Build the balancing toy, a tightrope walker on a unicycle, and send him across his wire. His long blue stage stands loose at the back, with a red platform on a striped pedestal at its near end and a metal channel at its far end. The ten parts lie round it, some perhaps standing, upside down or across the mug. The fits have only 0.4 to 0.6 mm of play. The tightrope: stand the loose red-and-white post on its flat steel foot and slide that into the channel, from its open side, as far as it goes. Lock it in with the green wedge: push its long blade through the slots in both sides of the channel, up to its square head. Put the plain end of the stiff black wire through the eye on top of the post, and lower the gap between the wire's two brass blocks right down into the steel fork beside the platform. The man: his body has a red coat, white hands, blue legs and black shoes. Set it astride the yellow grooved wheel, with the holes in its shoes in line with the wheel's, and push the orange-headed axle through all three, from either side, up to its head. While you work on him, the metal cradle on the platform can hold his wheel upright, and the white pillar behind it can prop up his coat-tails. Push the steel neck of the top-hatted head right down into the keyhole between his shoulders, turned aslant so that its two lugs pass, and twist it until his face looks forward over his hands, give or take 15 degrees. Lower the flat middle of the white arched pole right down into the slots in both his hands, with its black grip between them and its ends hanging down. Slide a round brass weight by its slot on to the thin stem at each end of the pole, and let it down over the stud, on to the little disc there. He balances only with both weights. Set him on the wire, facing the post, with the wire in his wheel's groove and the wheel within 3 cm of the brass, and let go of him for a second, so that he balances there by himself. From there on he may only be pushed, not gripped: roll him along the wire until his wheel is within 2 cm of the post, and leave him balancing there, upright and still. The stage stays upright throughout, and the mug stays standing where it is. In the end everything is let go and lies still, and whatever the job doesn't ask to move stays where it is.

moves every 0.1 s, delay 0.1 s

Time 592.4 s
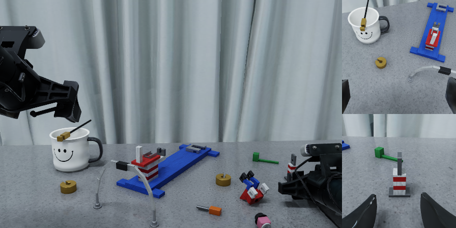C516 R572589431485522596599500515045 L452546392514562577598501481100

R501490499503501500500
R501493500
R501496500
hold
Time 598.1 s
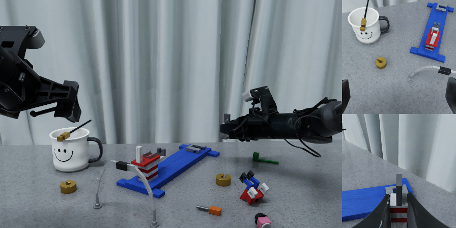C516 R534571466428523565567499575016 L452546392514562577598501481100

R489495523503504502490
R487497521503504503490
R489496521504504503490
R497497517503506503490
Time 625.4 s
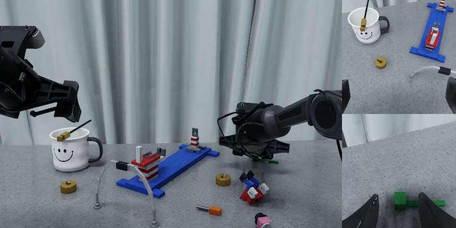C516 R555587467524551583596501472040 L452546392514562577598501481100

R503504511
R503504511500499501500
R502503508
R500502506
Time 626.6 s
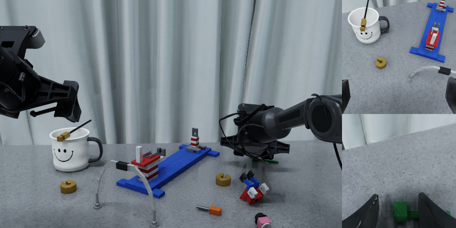C516 R556589470523551583596502473040 L452546392514562577598501481100

hold
hold
R500500500500500500466
R500500500500500500466
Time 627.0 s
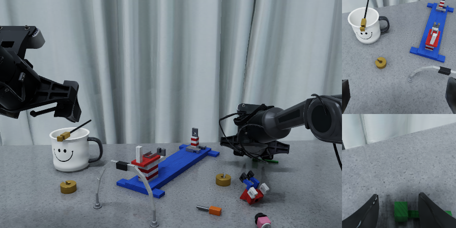C516 R556589470522551583596502473033 L452546392514562577598501481100

R500500500500500500481
hold
hold
hold
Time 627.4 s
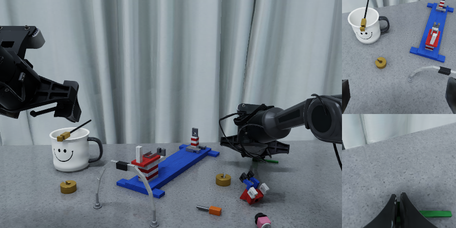C516 R556589470522551583596502472003 L452546392514562577598501481100

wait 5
R500500500500500500535
R500500501500500500535
R500500500500500500521
hold
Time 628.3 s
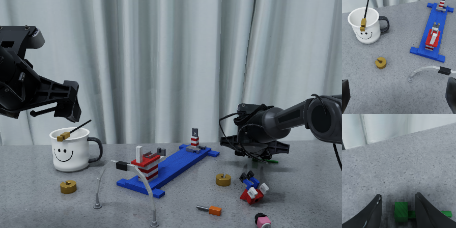C516 R556589470522551583596502473035 L452546392514562577598501481100

hold
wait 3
R499496492
R498492485500501500500
R497492485
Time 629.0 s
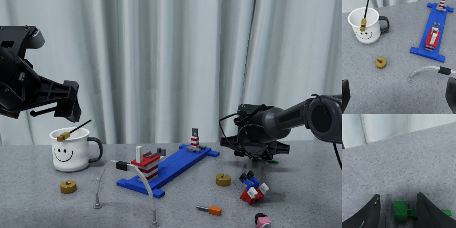C516 R556589469523552582596502472037 L452546392514562577598501481100

R495489486501501500507
R494489486501501499507
R495490486
R497492487
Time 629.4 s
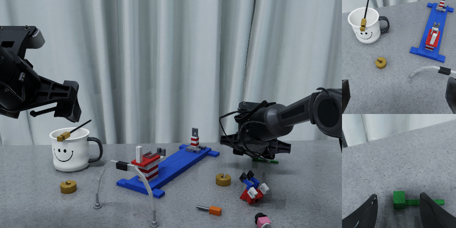C516 R555586466522552582596503472043 L452546392514562577598501481100

R498493489
R498494489
R498494490
R498494490
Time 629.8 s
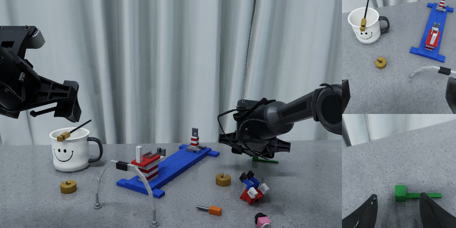C516 R553585463522552583596503472043 L452546392514562577598501481100

R499495492
R501497494
R502498496
R502500496
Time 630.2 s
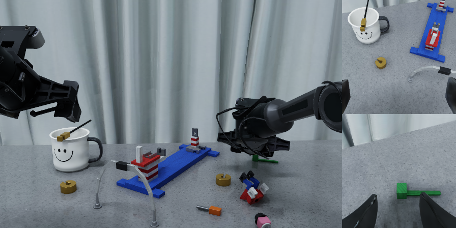C516 R552583461522552583596503472043 L452546392514562577598501481100

R502500496
R502499496
R501499498
hold
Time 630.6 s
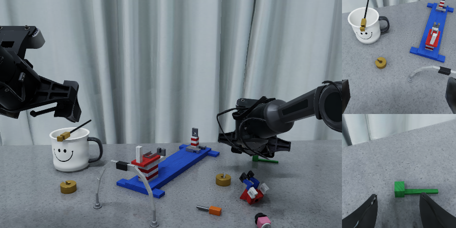C516 R553583461523552582596503471043 L452546392514562577598501481100

hold
hold
hold
R502505508499499500496
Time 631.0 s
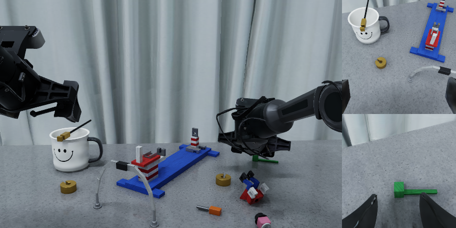C516 R553583460524551583596502471043 L452546392514562577598501481100

R504509514
R503510518
R504512518
R504511516
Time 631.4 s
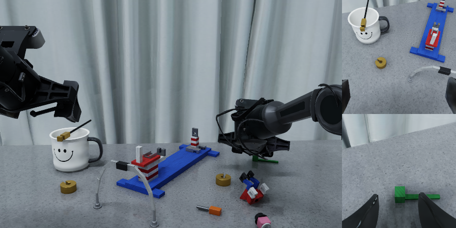C516 R554584463524551583596501471040 L452546392514562577598501481100

R502509514
R501507511
R501506511
R502505511
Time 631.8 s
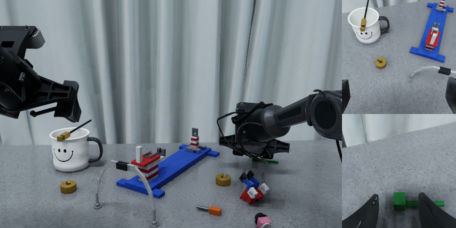C516 R555587467524551582596501472040 L452546392514562577598501481100

R502505511
R502505510
R501503508
R500502506
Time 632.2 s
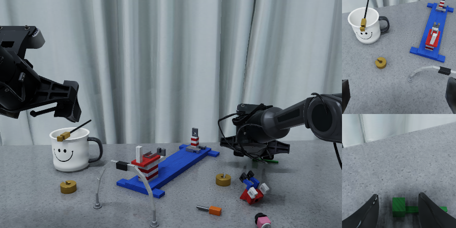C516 R556588469524551582596500471040 L452546392514562577598501481100

R499501504
R499500504
R499500504
R498500504
R499501503
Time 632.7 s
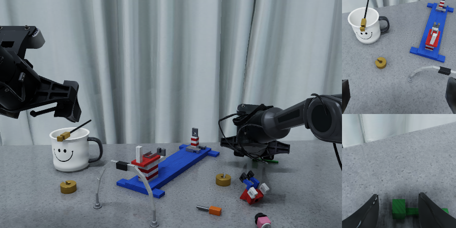C516 R556589470524552582596501472040 L452546392514562577598501481100

R499501502
hold
hold
hold
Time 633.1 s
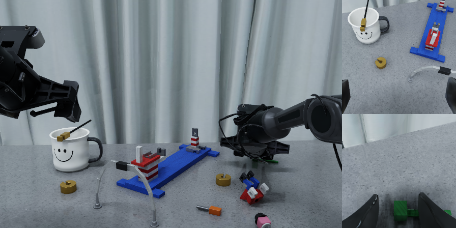C516 R556589470523552582596502472040 L452546392514562577598501481100

hold
R500500500500501500466
R500499500500501500466
R500500500500501500481
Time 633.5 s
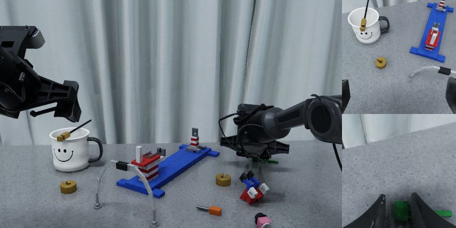C516 R555589470523552582596502472016 L452546392514562577598501481100

hold
hold
hold
hold
hold
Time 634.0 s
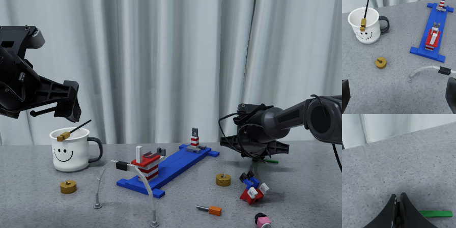C516 R556589470523552582596502472003 L452546392514562577598501481100

hold
hold
hold
hold
R500500500500500500535
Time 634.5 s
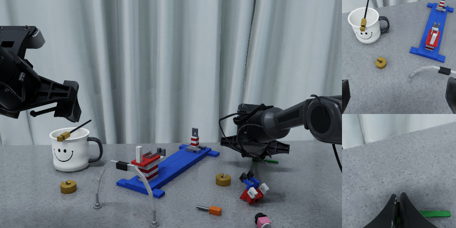C516 R556589470523552582596502471003 L452546392514562577598501481100

R500500500500500500535
R500500500500500500521
hold
hold
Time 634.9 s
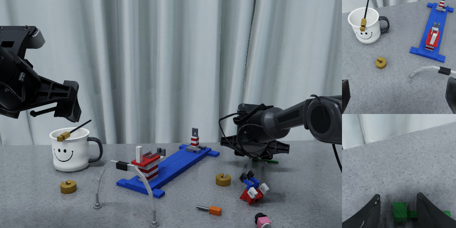C516 R556589470523552582596502471037 L452546392514562577598501481100

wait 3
R499495492
R498492485500501500500
R498492485
R496489486501501500507
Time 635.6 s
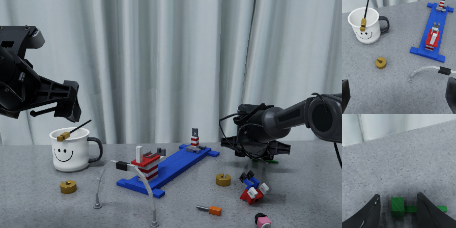C516 R556588468524552582596501471037 L452546392514562577598501481100

R496489487501500500507
R496491487
R497492488
R497493490
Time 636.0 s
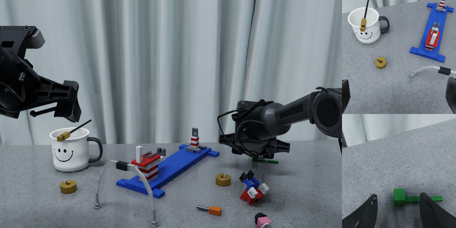C516 R554586464524552582595503470043 L452546392514562577598501481100

R498494490
R498494491
R498495491500499499500
R499497493
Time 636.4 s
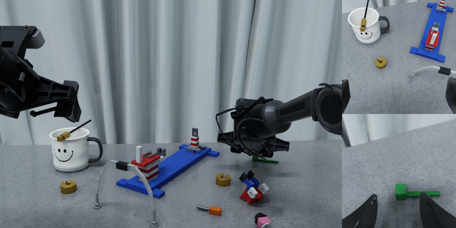C516 R553584462524552582595503470043 L452546392514562577598501481100

R501498495
R501499497
R501500497
R501500498
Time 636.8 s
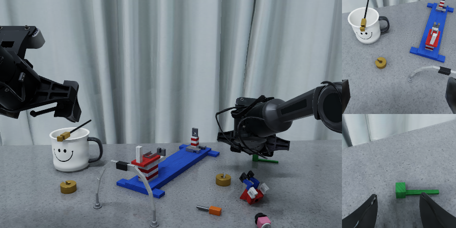C516 R553583461523552582596503471043 L452546392514562577598501481100

R501500498
hold
hold
hold
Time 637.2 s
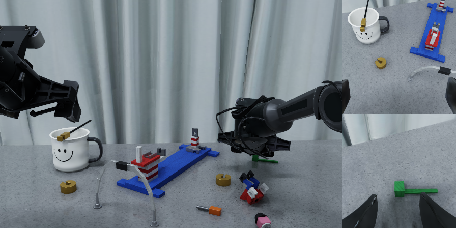C516 R553583460524552582596503471043 L452546392514562577598501481100

hold
hold
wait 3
R502505508500499500496
R504508515
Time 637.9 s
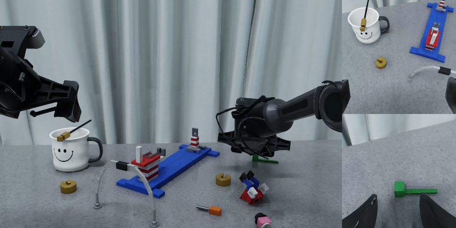C516 R553583460524552582596502471042 L452546392514562577598501481100

R503510518
R505511519
R505510517
R504508515
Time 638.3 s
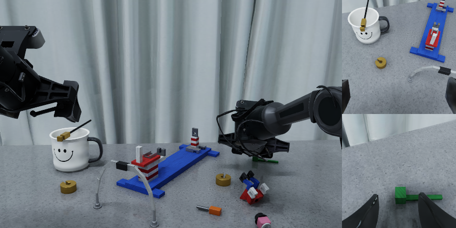C516 R554586464524552582596502471040 L452546392514562577598501481100

R502506512
R502504511
R502504511
R503504511
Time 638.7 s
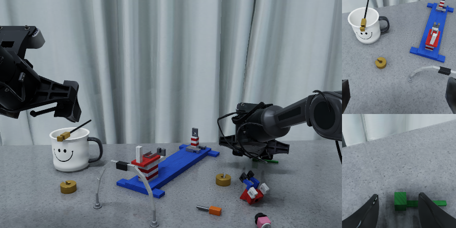C516 R555588467524552582596502471040 L452546392514562577598501481100

R503504511
R502502508
R501501506
R500500505
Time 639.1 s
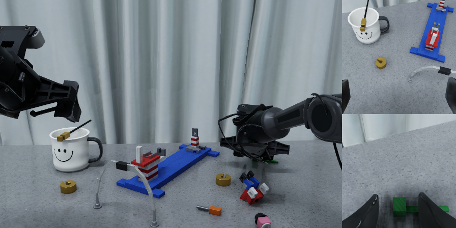C516 R556589469524552582596502471040 L452546392514562577598501481100

R500500505
R500500504
R500499504
R500500503
R500500502
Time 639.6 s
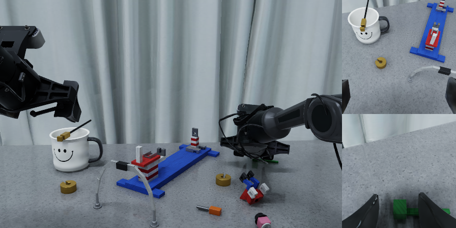C516 R556589470523552582596502472040 L452546392514562577598501481100

hold
hold
hold
hold
R500500500500501500466
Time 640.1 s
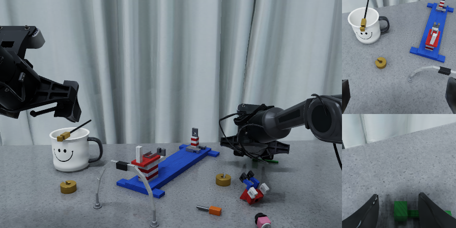C516 R556589470522552583596502473040 L452546392514562577598501481100

R500500500500501500466
R500500500500501500481
hold
hold
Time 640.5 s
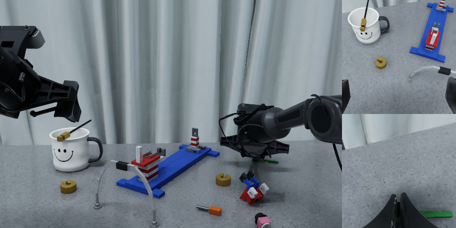C516 R555589470522552583596502472003 L452546392514562577598501481100

hold
hold
hold
hold
hold
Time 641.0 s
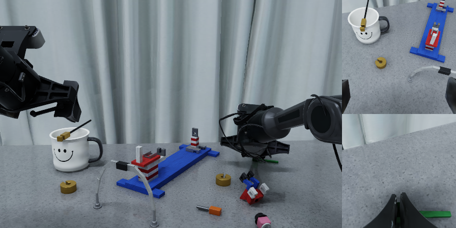C516 R556589470523552582596502472003 L452546392514562577598501481100

hold
hold
R500500500500500500535
R500500500500500500535
R500500500500500500521
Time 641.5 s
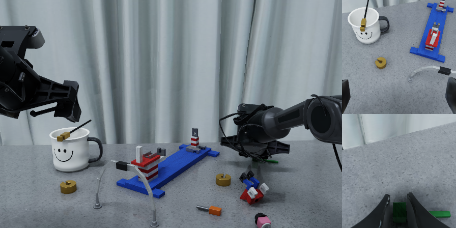C516 R556589470523552582596502472025 L452546392514562577598501481100

hold
hold
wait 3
R499495492
R497491485500501500500
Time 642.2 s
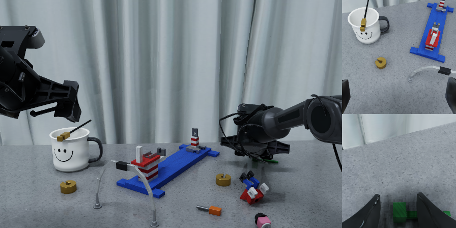C516 R556589470523552582596502472037 L452546392514562577598501481100

R498492485
R496490486501501501507
R496491486501501501507
R496492486
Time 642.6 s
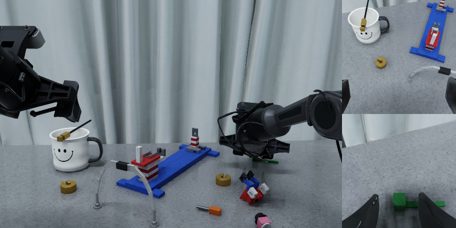C516 R555587466524552582596502471042 L452546392514562577598501481100

R498493488
R497493490
R498495491500500500500
R498495490
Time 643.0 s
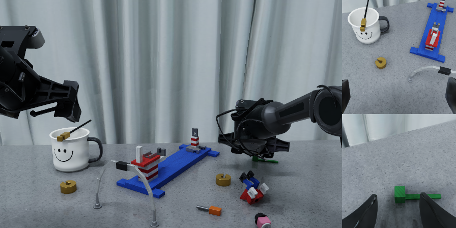C516 R553584463524552582596502471043 L452546392514562577598501481100

R498496490
R499497492
R501499495
R502501496
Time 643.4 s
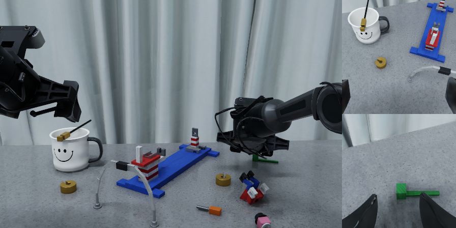C516 R552583461524551582596502471043 L452546392514562577598501481100

R502501497
R501501497
R502501497
R502501497
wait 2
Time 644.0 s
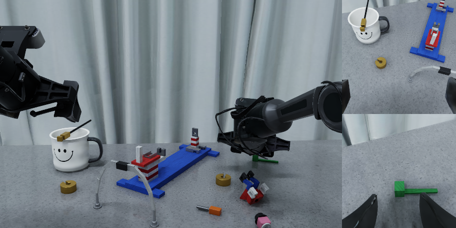C516 R553583460524552582596502471043 L452546392514562577598501481100

hold
hold
R502504509500498499496
R504507516
R503509519
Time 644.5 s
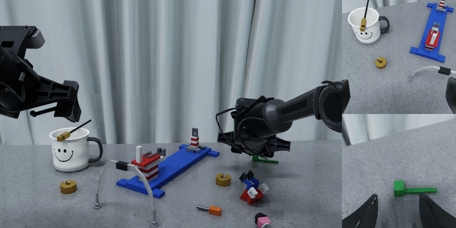C516 R553583461524552582595503470041 L452546392514562577598501481100

R504510520
R504509517
R503507515
R501505512
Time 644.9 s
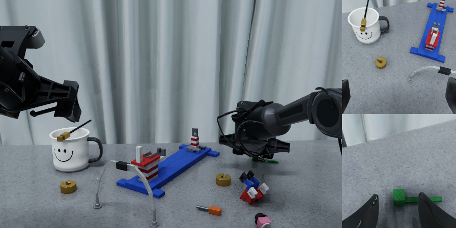C516 R555586465524552582596502470040 L452546392514562577598501481100

R501505512
R501504512
R501504512
R501503511
